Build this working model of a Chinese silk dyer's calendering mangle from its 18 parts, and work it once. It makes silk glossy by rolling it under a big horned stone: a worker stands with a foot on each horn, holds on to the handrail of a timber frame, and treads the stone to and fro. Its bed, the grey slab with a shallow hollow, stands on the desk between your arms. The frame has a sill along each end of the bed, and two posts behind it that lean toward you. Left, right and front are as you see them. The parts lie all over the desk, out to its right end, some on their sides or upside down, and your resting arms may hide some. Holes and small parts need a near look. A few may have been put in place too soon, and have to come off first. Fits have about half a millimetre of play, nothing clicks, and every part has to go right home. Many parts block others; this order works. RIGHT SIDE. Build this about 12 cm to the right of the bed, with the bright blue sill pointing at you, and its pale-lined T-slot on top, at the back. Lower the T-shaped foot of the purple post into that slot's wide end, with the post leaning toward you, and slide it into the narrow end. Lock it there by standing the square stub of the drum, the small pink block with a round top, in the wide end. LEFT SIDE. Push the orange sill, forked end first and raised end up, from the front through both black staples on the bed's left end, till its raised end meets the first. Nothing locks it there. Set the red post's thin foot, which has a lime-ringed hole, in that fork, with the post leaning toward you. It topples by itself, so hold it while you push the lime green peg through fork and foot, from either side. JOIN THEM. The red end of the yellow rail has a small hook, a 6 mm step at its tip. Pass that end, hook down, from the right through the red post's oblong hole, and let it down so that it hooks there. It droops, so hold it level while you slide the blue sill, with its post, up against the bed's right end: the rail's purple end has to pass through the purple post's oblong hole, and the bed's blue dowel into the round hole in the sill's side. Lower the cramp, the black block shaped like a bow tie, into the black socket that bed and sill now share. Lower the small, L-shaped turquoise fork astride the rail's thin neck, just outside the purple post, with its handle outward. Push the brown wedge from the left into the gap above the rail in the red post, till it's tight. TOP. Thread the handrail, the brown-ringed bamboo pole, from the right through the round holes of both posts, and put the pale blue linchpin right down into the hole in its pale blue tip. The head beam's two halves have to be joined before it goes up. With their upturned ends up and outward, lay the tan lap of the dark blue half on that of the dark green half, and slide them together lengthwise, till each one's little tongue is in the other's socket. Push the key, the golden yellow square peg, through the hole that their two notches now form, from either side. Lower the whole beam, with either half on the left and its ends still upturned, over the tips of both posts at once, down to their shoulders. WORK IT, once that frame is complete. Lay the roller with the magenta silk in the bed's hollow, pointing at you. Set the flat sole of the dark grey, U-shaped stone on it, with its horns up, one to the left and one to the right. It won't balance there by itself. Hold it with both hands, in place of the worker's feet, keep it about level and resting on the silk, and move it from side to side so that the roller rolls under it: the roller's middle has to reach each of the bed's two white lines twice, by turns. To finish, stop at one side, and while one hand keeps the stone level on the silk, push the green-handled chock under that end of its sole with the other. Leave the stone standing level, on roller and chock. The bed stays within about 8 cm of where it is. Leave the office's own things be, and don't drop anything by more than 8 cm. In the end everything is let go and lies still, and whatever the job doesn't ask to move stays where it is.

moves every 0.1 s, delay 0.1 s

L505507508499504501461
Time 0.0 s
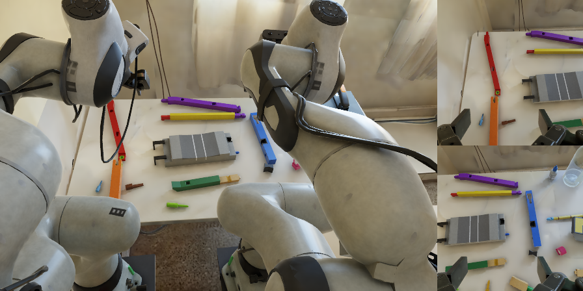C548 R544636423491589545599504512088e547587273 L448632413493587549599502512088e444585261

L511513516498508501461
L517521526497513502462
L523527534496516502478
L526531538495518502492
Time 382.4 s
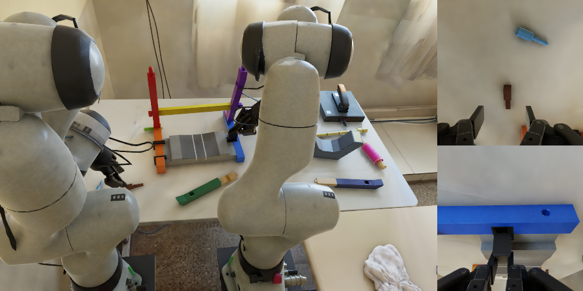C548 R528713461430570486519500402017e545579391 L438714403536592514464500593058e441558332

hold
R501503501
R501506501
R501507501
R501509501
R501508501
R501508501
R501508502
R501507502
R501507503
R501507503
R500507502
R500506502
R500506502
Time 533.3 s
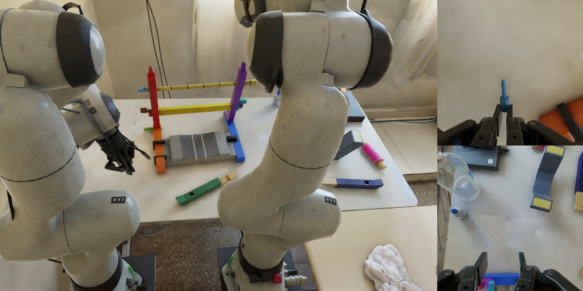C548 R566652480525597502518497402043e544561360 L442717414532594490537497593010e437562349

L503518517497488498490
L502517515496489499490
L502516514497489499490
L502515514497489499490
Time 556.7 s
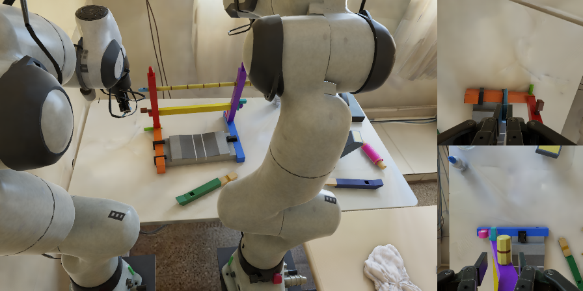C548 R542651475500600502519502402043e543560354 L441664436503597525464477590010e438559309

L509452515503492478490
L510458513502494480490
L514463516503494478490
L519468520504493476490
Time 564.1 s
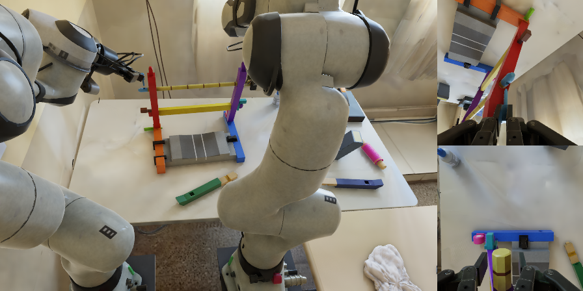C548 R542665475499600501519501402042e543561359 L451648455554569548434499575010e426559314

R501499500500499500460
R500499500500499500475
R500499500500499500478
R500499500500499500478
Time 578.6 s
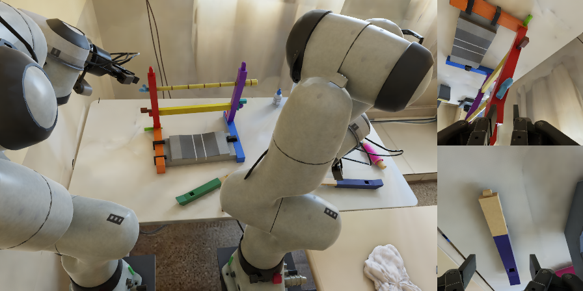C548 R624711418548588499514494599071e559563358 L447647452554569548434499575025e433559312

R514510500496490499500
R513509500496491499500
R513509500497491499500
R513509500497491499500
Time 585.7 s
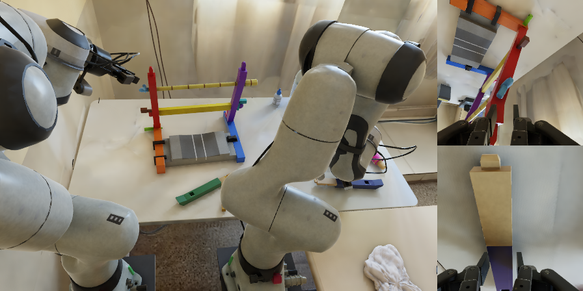C548 R636726417550587501500499600033e570573374 L447647452554569548434499575024e433559312

R500499500500500500473
R501500500500500500474
R501500500500500500474
R501500500500500500474
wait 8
R501496500 L501510492499498500540
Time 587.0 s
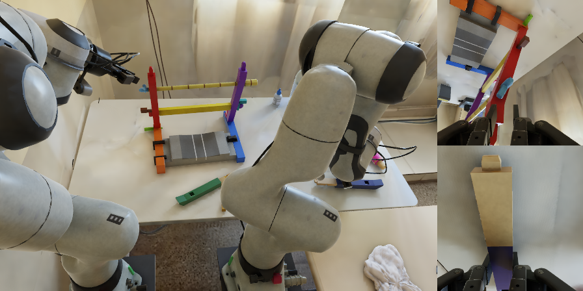C548 R636726416550587501500499600027e570573374 L447647452554569548434499575024e433559312

R500493501 L503519485498496499540
R497485501 L507530477497494498540
R493478501 L510537471497494499532
R489473500499500500490 L513539467497494499520
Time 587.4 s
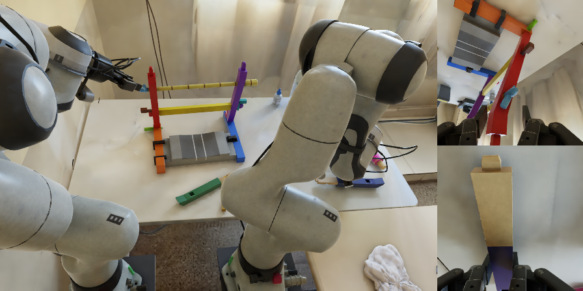C548 R637724417550587501499499600027e569572373 L448653449554570548432502573055e433559312

R489477498 L511527472498495500509
R476485501498499499490 L516523472498497501500
R464494504498497499490 L521521473498499502500
R454500507497496500490 L525523471498500502500
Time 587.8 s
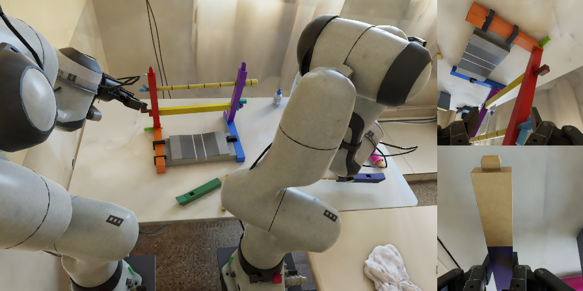C548 R634718418550587502498499600027e566568368 L451665443552572546429506570070e433559312

R460502506498498500490 L521518475
R461502507498498499490 L521520474498500503500
R460502507 L522521473498501503500
R456502508499499499490 L525525471497501503500
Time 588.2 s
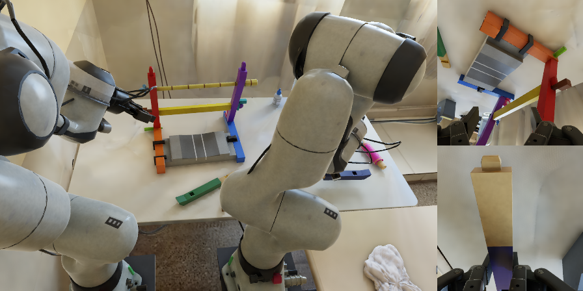C548 R622719420550587502492502600027e562566367 L458672437551574543430508571070e433559313

R463501507 L520520476498501503500
R463501507500499499490 L521522475499501503500
R463500506500499499490 L522523475500502503500
R459500507500499499490 L525528473500503503500
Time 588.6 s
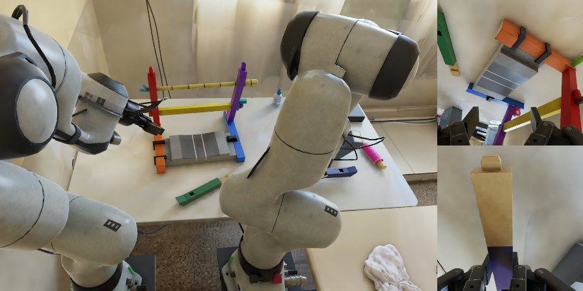C548 R611720422549587503488503599027e559566367 L465679430551576540431509572070e433559313

R466500506 L520524477499503504500
R468499505501499499490 L518524478500503504500
R470499505501499499490 L518523480501504503500
R469499504501498499490 L520524478502505503500
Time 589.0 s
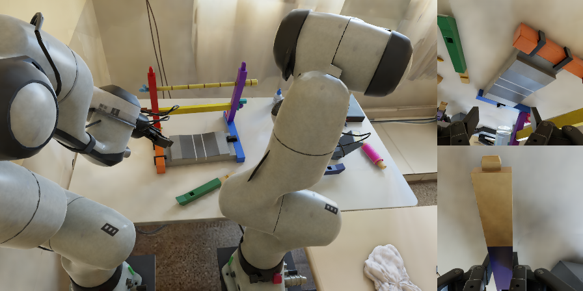C548 R601721424549587505484504599027e556565367 L473685424552576538434508574070e434558315

R467498505501498499490 L522526477502505503500
R466498506501498499490 L523526476502505503500
R466497506501497499490 L523526476503506503500
R466497505501497500490 L523526476503506503500
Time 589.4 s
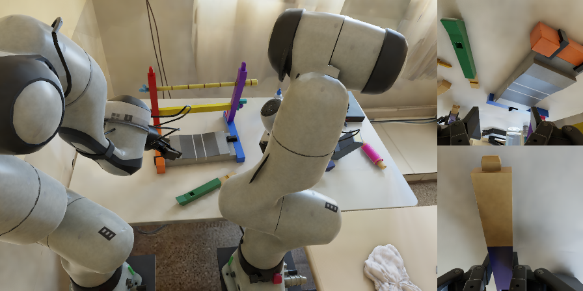C548 R593721426549587507478505597027e554565366 L481691418555575538438506578070e435558319

R466497504501497500490 L522526476503506503500
R467497504502497500490 L523527477502505502500
R467497504502497500490 L524529477502505501500
R467496504502497500490 L524530478502504500500
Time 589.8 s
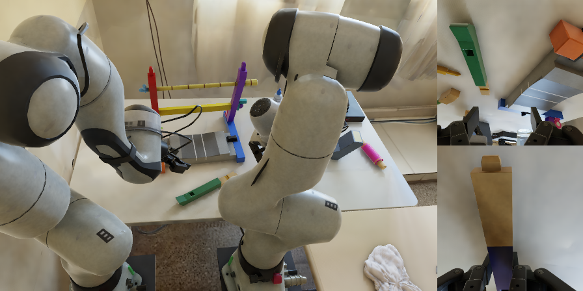C548 R584721428548587510472504596027e551564366 L488698412556573539442502581070e439558324

R467496504502496500490 L524531479502504500500
R467496504502496499490 L523532481
R467496504502495499490 L524533482500502500500
R467496504502495500490 L524533484500501499500
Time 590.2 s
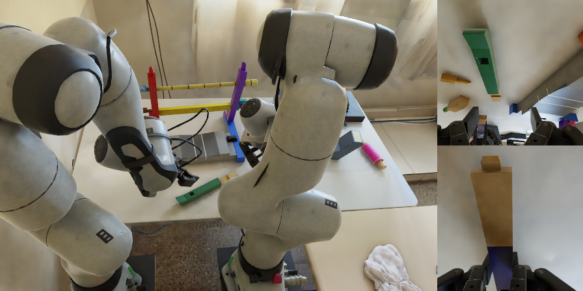C548 R575721429546588514465504593027e549563365 L496706406558571540444500583070e445558331

R467496504502495500490 L525534485
R462495505503493500490 L518526489
R455494506503491500490 L510518493
R456494506504491500490 L505509497
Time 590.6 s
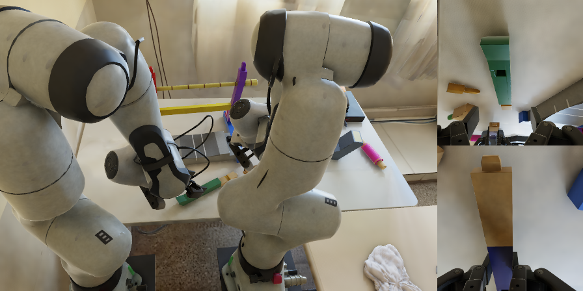C548 R566720431545588518457504590027e546563364 L502713402559570540444500583070e451560339

R458496505504492500490 L502503498
R464497504504493499490 L502501498
R470498504503494499490 L501501497
R474499504503495499490 L501501497
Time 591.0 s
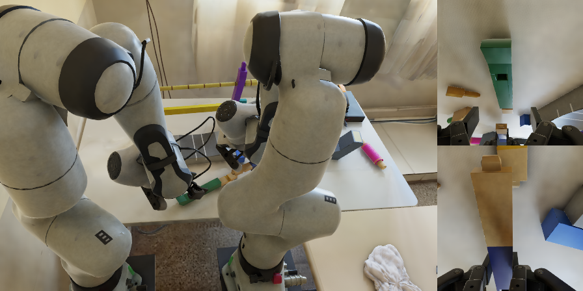C548 R554720432542588523448502585027e543563363 L503715402559571539444500583070e452561341

R480499504503496499490 L500501497
R485502502503498499490 L499501498
R489505502503500500490 L498501499
R490508501503500500490 L497501499
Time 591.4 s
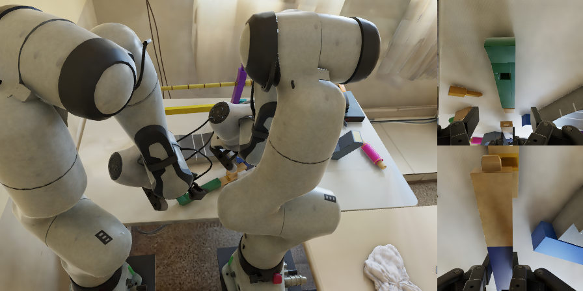C548 R550720432542587525444502583027e542563363 L503715402559571539445500583070e452561341

R491511500 L497501499
R490513500 L497501499
R490515500 L497501499
R490514501 L498500500
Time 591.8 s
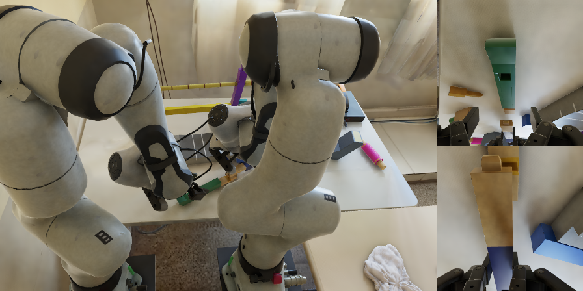C548 R549720432542587527444501583027e542563363 L503715402559571539445500583070e452561341

R491514501
R491512502
R492511503
R492511504
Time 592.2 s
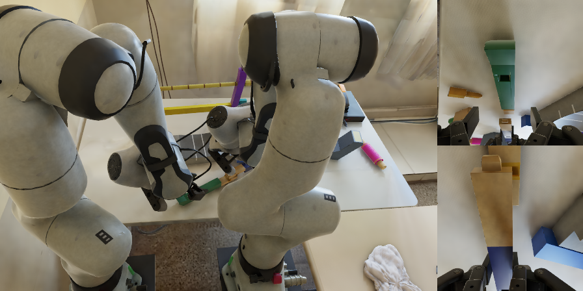C548 R549721431542587527444501583027e541563364 L503715402559571539444500583070e452561341

R492511504
R493510504
R495508505
R498505505
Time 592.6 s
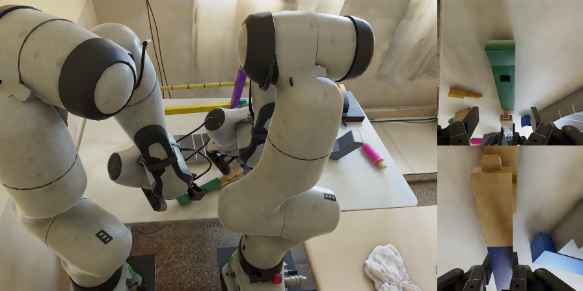C548 R547723431542587527444501583027e541564366 L503715401559571539444500583070e452561341

R500502503
hold
R502498500
R502497499
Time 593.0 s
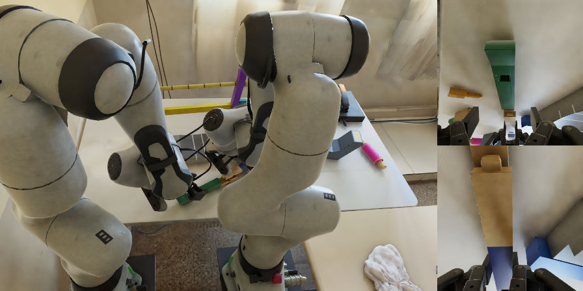C548 R546725432542587527444501583027e541565369 L503715401559571539444500583070e452561341

R502497499
R502497499
R502497499
R502497499
R501497499
R500497499
R500497499
R500497499
R500497499
R500497499
R500497499
R500498498
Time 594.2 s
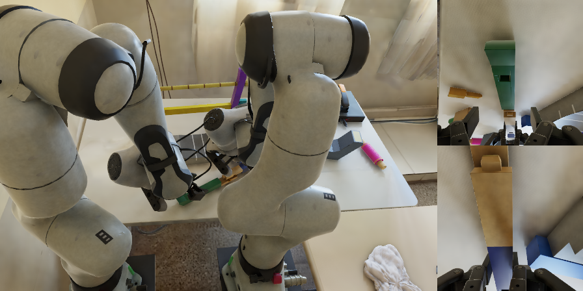C548 R547724432542587527445500583027e541565368 L503715401559571539444500583070e452561341

R500499498
R500499498
hold
hold
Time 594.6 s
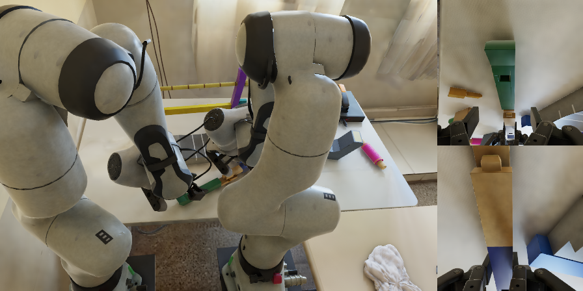C548 R547724432542587528445500583027e541564368 L503715401559571539444500583070e452561341

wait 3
L506507505
L512514508501500499500
L515519510
L514522508
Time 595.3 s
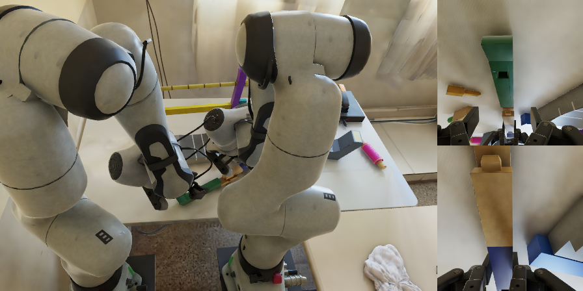C548 R547724432542586528445500583027e541564367 L504715403559570540445499583070e453561342

L513525507
L512525506
L512523506
L512522505
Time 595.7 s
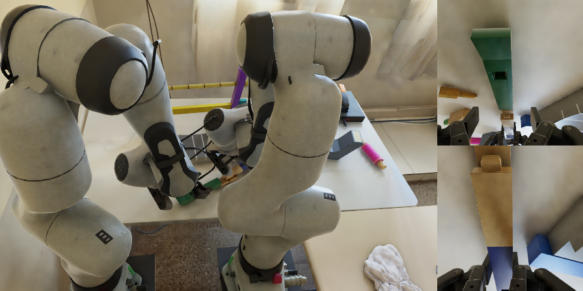C548 R547724432542587528444500583027e541564367 L507718405559570540445499583070e456563346

L511520504
L510519503
L509519502
L509519501
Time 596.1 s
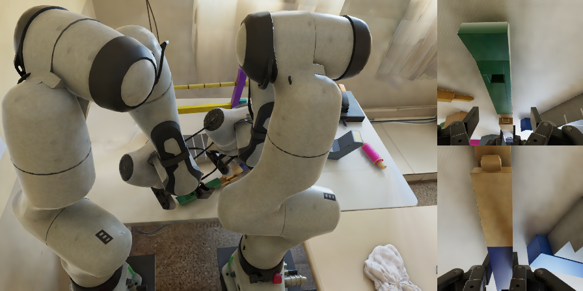C548 R547724432542587528444500583027e541564367 L509720407559570540445499583070e458565350

L507517500
L506515499
L505513498
L505512498
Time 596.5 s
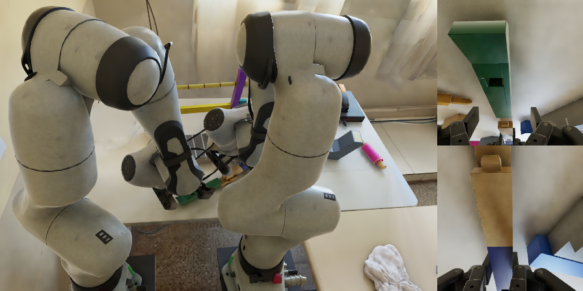C548 R547724432542587528444500583027e541564367 L509722407559570540445499583070e460566352

L505511498
L504511498
L502509499
L500505501
